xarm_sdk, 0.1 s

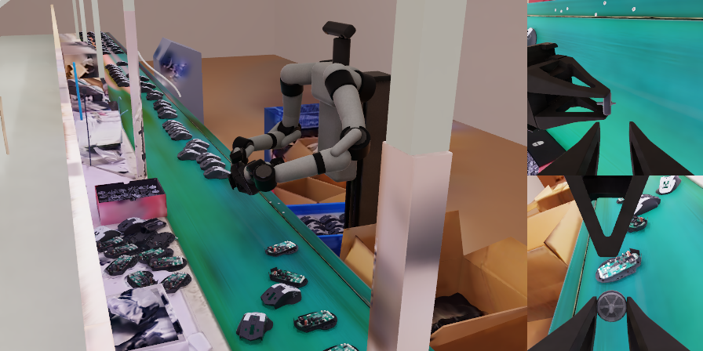R 347 90 144, -8 96 -28, 94 -2 -34, 24. L 355 139 172, -25 -66 -71, -23 75 -62, 23. Camera 916 1763 842, -32 -88 -34, -94 34 0
right.set_servo_cartesian([347.3, 90.0, 143.6, -129.8, -64.0, 41.8])
right.set_gripper_position(226)
left.set_servo_cartesian([354.6, 138.8, 171.6, -138.7, -20.1, -179.7])
left.set_gripper_position(221)

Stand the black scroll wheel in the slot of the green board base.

right.set_servo_cartesian([343.7, 93.3, 143.0, -128.4, -63.6, 41.6])
right.set_gripper_position(165)
left.set_servo_cartesian([354.6, 138.8, 171.5, -138.8, -20.2, -179.7])
left.set_gripper_position(215)
